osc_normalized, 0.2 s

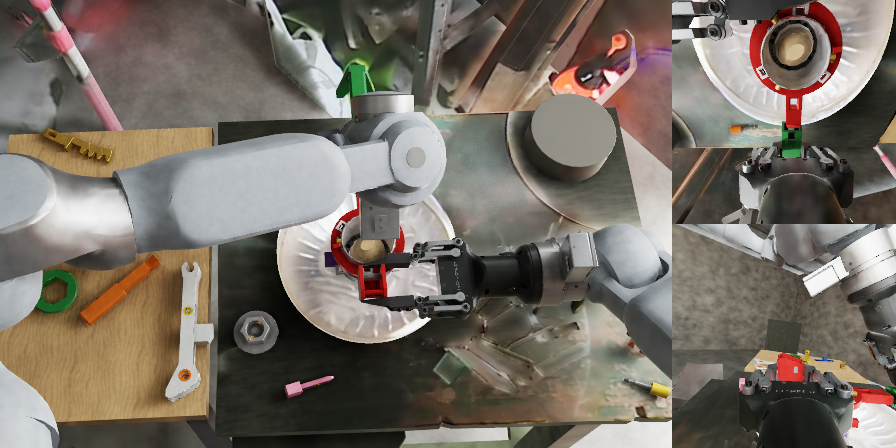R 439 50 89, -14 99 1, 98 14 10, 39. L 635 71 64, 53 8 -84, -13 99 1, 28. Camera 92 60 959, 43 4 -90, 8 -100 0

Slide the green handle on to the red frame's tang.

[0.000, 0.000, 0.000, 0.000, 0.000, 0.000, 1.00, -0.025, -0.007, -0.003, 0.000, 0.000, 0.000, 1.00]
